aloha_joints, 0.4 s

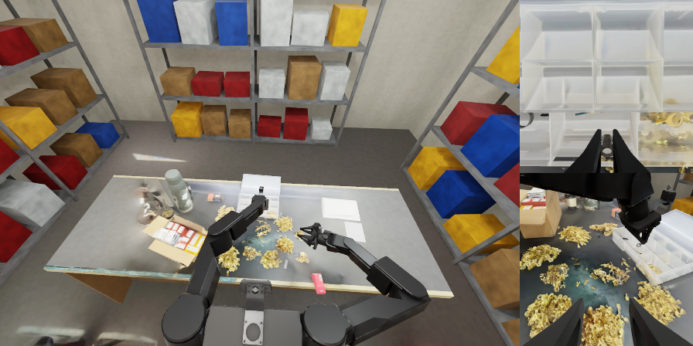R joints -64 66 82 -96 -67 32 -3, 439 -206 188, 42 87 -26, 90 -43 1, 37. L joints 72 3 -78 36 74 36 -59, 665 8 71, 38 -2 -92, -6 -100 -1, 9. Camera -100 -19 1156, 70 3 -71, 5 -100 0
[1.252, 0.050, -1.364, 0.636, 1.289, 0.621, -1.026, 0.09, -1.112, 1.148, 1.437, -1.683, -1.172, 0.557, -0.051, 0.37]

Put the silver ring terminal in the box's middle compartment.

[1.235, 0.062, -1.360, 0.598, 1.292, 0.598, -0.998, 0.00, -1.112, 1.148, 1.437, -1.683, -1.172, 0.557, -0.051, 0.38]
